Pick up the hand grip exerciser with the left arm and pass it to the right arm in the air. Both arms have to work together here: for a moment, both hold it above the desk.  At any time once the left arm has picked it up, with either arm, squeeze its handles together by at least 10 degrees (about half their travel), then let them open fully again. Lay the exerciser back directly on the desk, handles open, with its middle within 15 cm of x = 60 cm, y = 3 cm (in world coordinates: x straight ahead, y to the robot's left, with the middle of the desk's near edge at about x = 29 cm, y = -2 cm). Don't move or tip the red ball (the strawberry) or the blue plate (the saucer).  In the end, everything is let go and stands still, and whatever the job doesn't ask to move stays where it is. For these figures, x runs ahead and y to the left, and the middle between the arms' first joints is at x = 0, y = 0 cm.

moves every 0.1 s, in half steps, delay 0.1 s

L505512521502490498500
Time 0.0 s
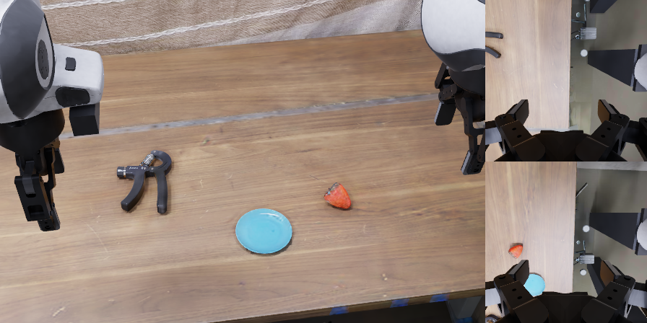C546 R569637393499600500514500401085e586553275 L444638372500600499515499401085e462552259

L510526540505478497500
L517550575507464493500
L521562594509454491500
L522566602512450490500
L522564598512450490500
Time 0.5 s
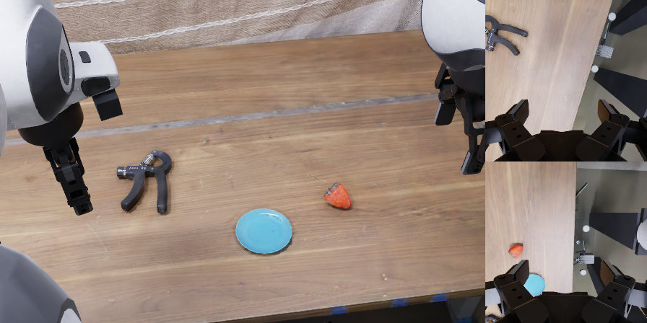C546 R569637393499600500514500401085e586553275 L448651390505600507548504412085e461547275

L522564596511450492500
L522566596509450491500
L522572596510450489500
L519570596512450490500
L517574591511450492500
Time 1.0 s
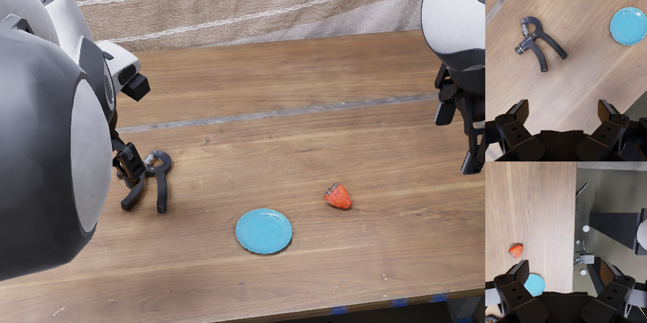C546 R569637393499600500514500401085e586553275 L453668414508598520583505445085e458546304

L522576588511450492500
L518584583511452492500
L515588581511452492500
L510576558509460493500
L506558539507472495500
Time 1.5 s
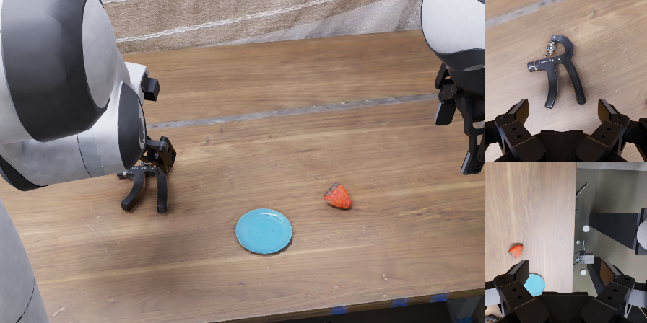C546 R569637393499600500514500401085e586553275 L457690434504595532599501486085e454554329

L500522514504486499500
L497504506
hold
hold
hold
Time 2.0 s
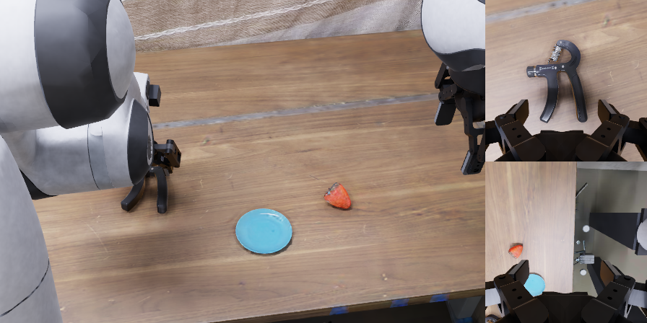C546 R569637393499600500514500401085e586553275 L457692436503594534600500492085e455558337

hold
L501524506
L502548514
L503564523
L502562527
L501544522
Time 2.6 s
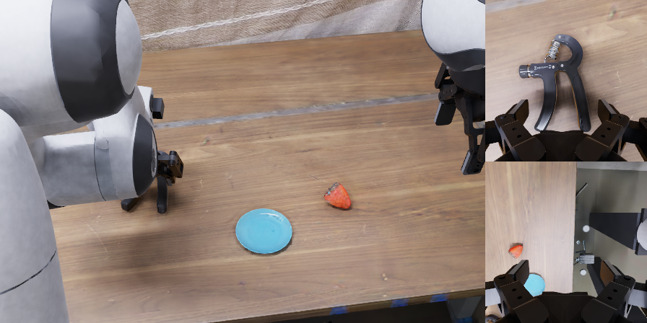C546 R569637393499600500514500401085e586553275 L457703439503594534600500492085e455564344

L499536518
L500528514
L501522510
L501510506500500500475
L499502504500500500475
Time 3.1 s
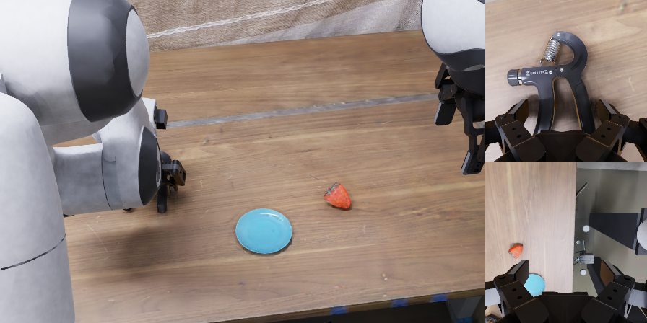C546 R569637393499600500514500401085e586553275 L457710441503594534600500492082e455569350

L500500502500500500478
L500500502500500500488
hold
hold
hold
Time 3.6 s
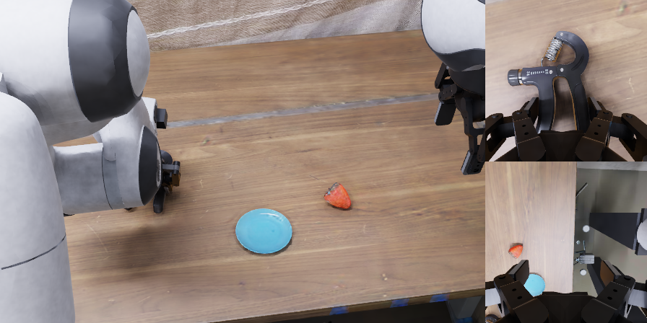C546 R569637393499600500514500401085e586553276 L457710442503594534600500492060e455569350

hold
hold
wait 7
R481506518499502504500 L502482500
R460514537499504506500 L502464500
R427528568498508512500 L510438501500520500500
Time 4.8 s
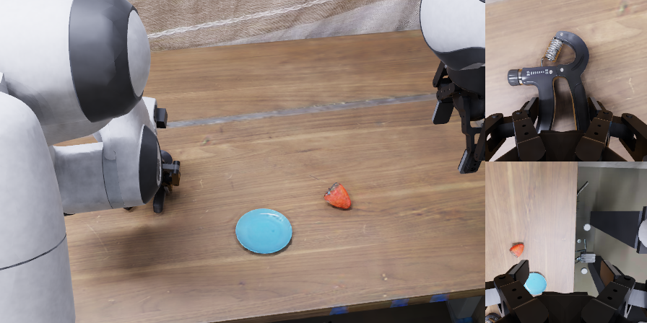C546 R565638396497600500513501401085e585551281 L457708442503594534600500492060e453568348

R409534586498510514500 L514426500502542500500
R402536593500512516500 L518432501503552496500
R405534587500512514500 L518442503502554498500
R405534585500510516500 L538450505500556498500
R405538585498510516500 L547448511500556498500
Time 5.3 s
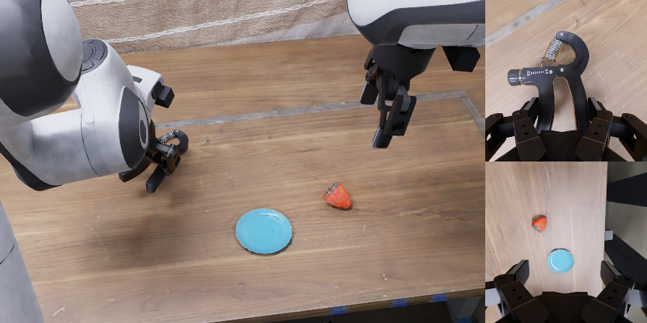C546 R541647418483599501503501400085e580545308 L463693443517594530586500449060e443562341

R407540588498512516500 L549454511502554498500
R405542587500512516500 L547462513502554498500
R403544583500510516500 L553472512502554498500
R405548581500510516500 L554474516500554498500
R408558580500512516500 L539480512500542498500
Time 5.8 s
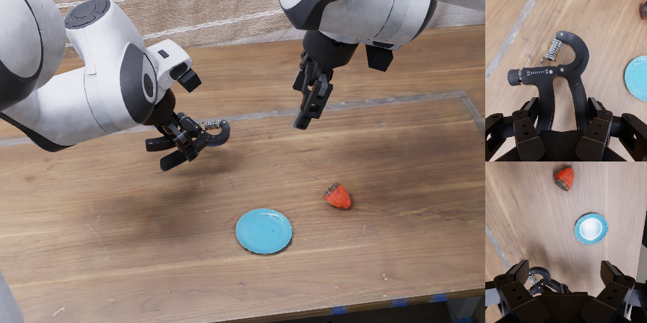C546 R517658439470595502493500400085e571549334 L477685446531593518550501413060e438563340

R408562576500512516500 L529488508500532498500
R430560551498508512500 L512492504502516500500
R451552531499506510500 L504494501
R480524511501502506500 L498492500
R493504503 L498494500
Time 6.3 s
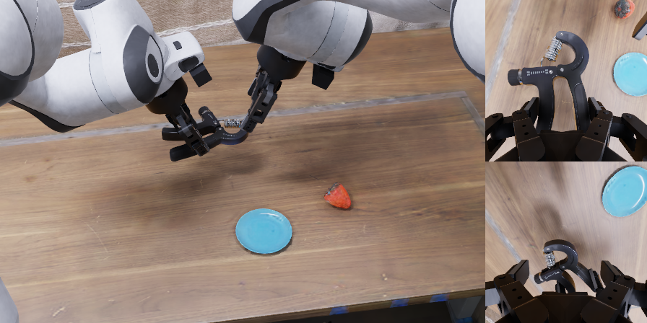C546 R502672451461592505486499401085e564557351 L481684447535593514537500407060e436566342

R500496500 L498494500
L498494500
L498494500
L498494500
L498494498
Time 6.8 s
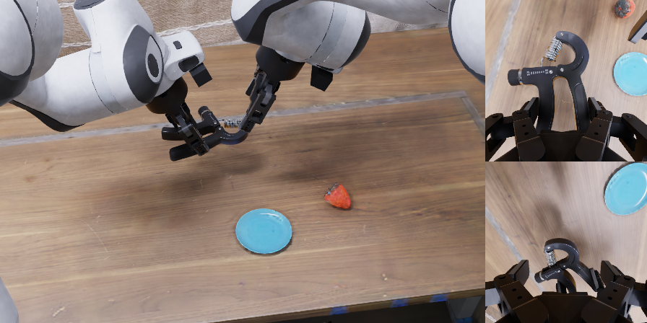C546 R502671451460592505486499401085e564557352 L481684448534593514537500407060e436565342

hold
hold
hold
hold
hold
L500500500500500500460
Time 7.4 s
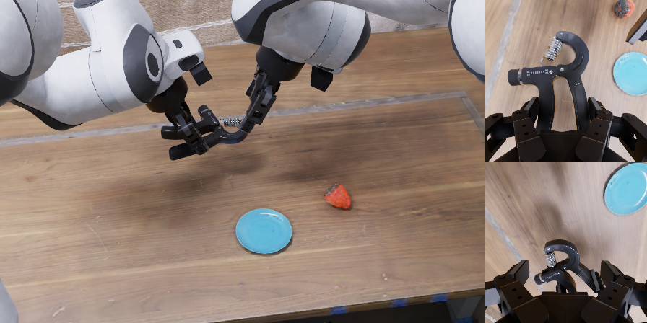C546 R502671451460592505486499401085e564557352 L481683447534593514537500407060e436565342

L500500500500500500460
L500500500500500500460
L500500500500500500460
L500500500500500500460
L500500500500500500460
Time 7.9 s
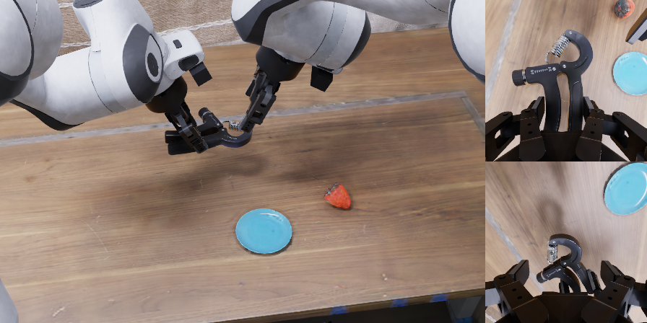C546 R502671451460592505486499401085e564558352 L481683447534593514537500407046e436565342

L500500500500500500460
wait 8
R488526500500504500500
R476550501504506501500
R473560504504506501500
R477548503
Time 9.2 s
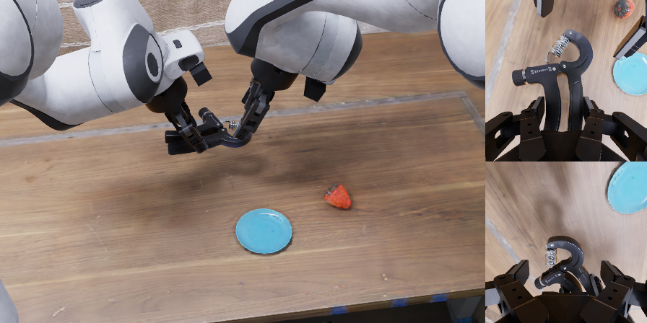C546 R498680451460591507483500401085e562560355 L481683447534593514537500407046e436565342

R489524505
R491518505
R494512501502500498460
R498504502502500498460
R500496500502500500460
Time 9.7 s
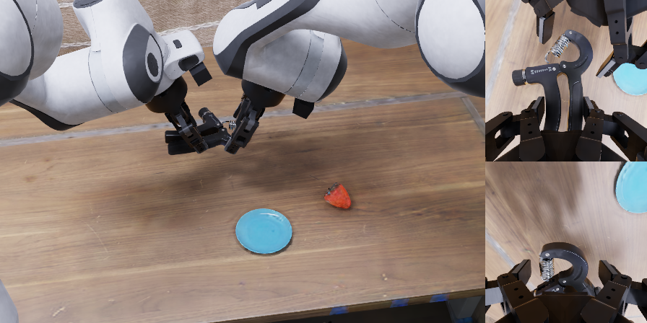C546 R496684451460591508483501401070e560563359 L481683447534593514537500407046e436565342

R502498498500500500460
R502498498500500500460
R502500498500500498460
R502500498500500498460
R502500498500500498460
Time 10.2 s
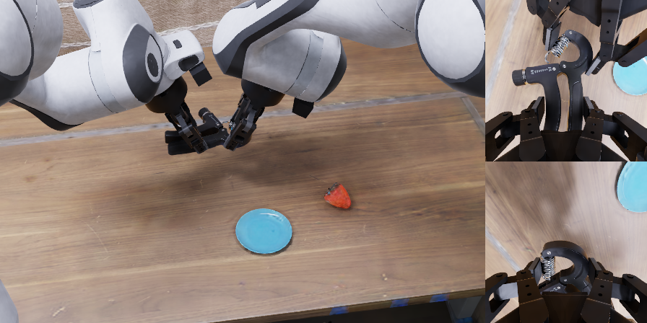C546 R496684452460591508483501401053e560563359 L481683447534593514537500407046e436565342

hold
hold
hold
hold
hold
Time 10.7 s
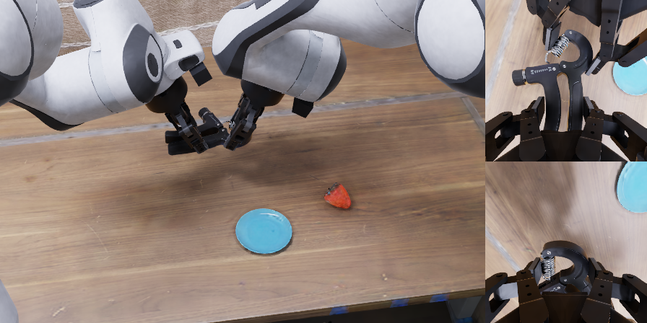C546 R496684452460591508483501401053e560563358 L481683447534593514537500407046e436565342

hold
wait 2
L499502504500500500539
L499502508500500500539
L498504512500500500539
L498502514500498500531
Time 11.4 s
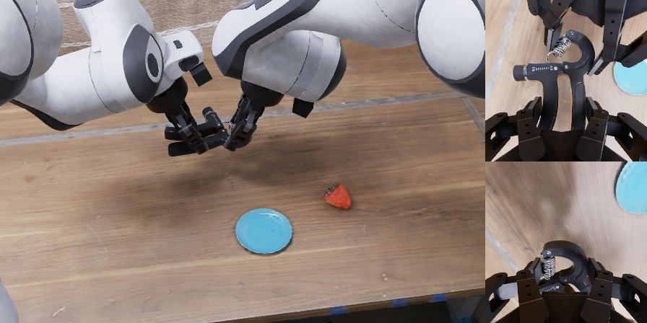C546 R496684451461592508484501401053e560563358 L481683448535593514537500407063e436565342

R503500505 L497504508500498502522
R501498506 L496504501498500502513
R492496499 L502506498
R490496499 L502504500
R492496499 L502504500
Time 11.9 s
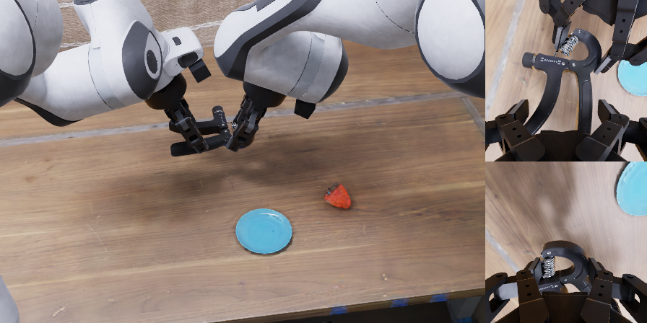C546 R497685451461592508483501402053e560563358 L480683450534593514537501407085e436566343

R494496501 L502504500
R494496501 L502504498
R492496501 L502506498
R492496501 L502506498
R494496499 L502504498
R494496499 L502504498
R494496499 L502504498
R494496499 L502504498
R494496499 L502504498
R494496499 L502504498
R496498499
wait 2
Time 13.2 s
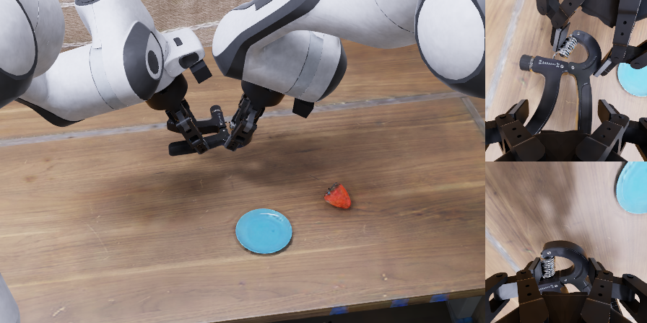C546 R496684451461592508483501401053e559564359 L480684449534593514537500407085e436565342

hold
R500516500 L486482496
R500532500 L471464490
R500560502500500498490 L437446477
R499574504501500494490 L416444466
R497572504501500494490 L403456460
R497562504503500494490 L402462462
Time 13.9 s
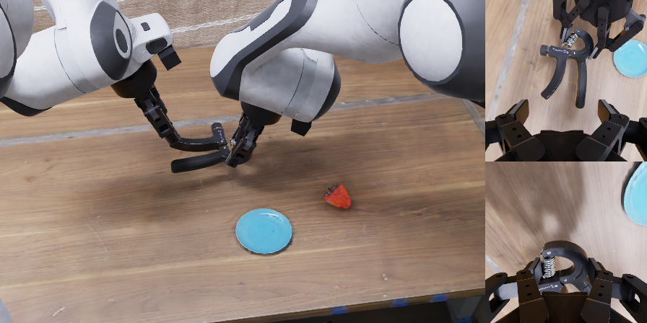C546 R496698451463593507483501401053e558569364 L463673445533593514538500407085e435560334

R499546504 L426474469
R500540502 L445480476
R500530502 L482492487
R500522502 L499498494
R499514504 L507500497
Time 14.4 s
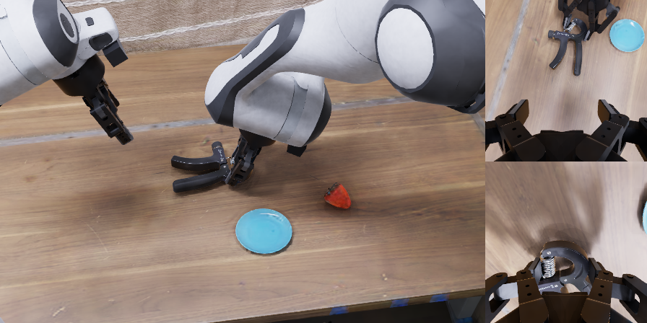C546 R496708451464593508483502402053e555574369 L451669440534593514537500407085e434556327

R500510502
R498506502
hold
hold
hold
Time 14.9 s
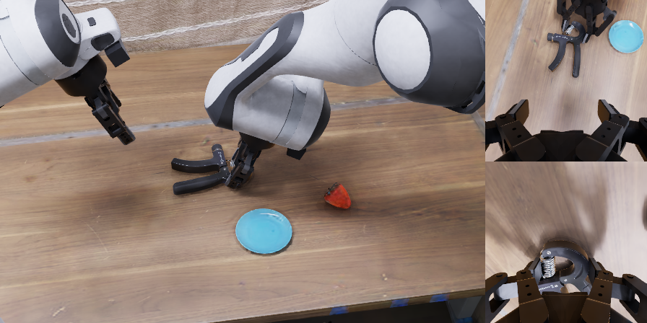C546 R496709451464593508483502402053e555575369 L452669440534593514537500407085e434556327

hold
hold
R500502500500500498531
R500502500500500498531
R500500500500500498531
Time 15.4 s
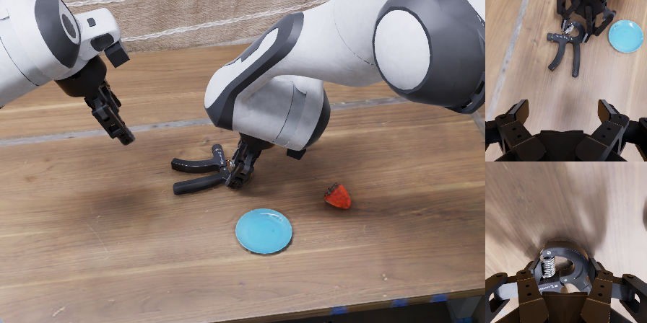C546 R496709451464593508483502401062e555575370 L452669440534593514537500407085e434556327

R502502500500500500522
R504502501500500500513
hold
hold
hold
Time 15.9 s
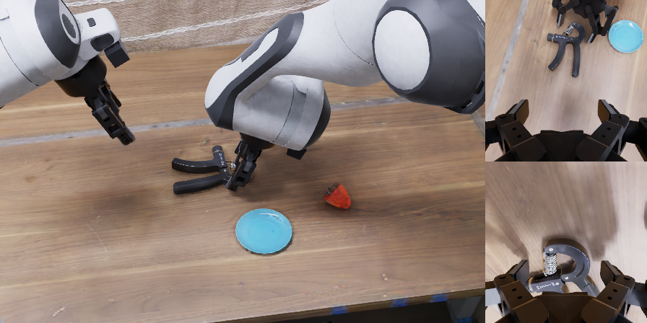C546 R496709451464593508483502401084e556574369 L452669440534593514537500407085e434556327

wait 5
R506484499
R510468497
R521440493
R528426490
R532422490
R532426490
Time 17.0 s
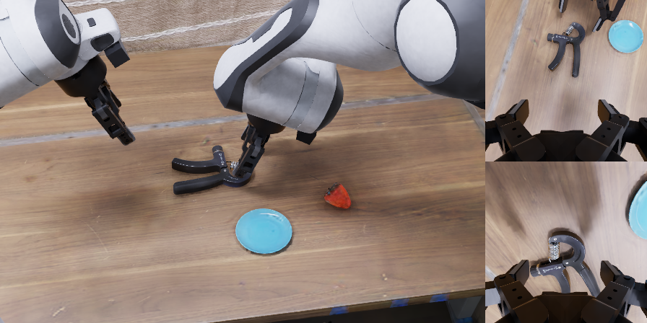C546 R501695451464593509483503401084e559567363 L452669440534593514537500407085e434556327

R525444492
R520456491
R509480493
R503494496
hold
